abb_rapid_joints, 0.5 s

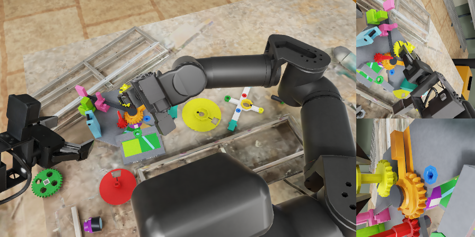R joints -87 -32 88 -104 58 -25 59, 528 14 213, 66 26 -71, -35 93 2, 42. L joints 27 90 46 -141 99 45 -2, 376 160 327, 50 -65 -57, -80 -61 -1, 106. Camera 12 44 877, 48 -18 -86, -35 -94 0
T_ROB_R: MoveAbsJ [-87.2,-32.0,88.3,-104.1,57.8,-24.6,58.7], vmax, fine, tool0;
T_ROB_R: g_MoveTo 41.6;
T_ROB_L: MoveAbsJ [27.2,89.7,46.2,-140.9,99.3,44.7,-1.6], vmax, fine, tool0;
T_ROB_L: g_MoveTo 106.3;

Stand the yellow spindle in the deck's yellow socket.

T_ROB_R: MoveAbsJ [-86.0,-31.9,89.0,-104.0,59.2,-23.8,58.2], vmax, fine, tool0;
T_ROB_R: g_MoveTo 0.0;
T_ROB_L: g_MoveTo 106.6;
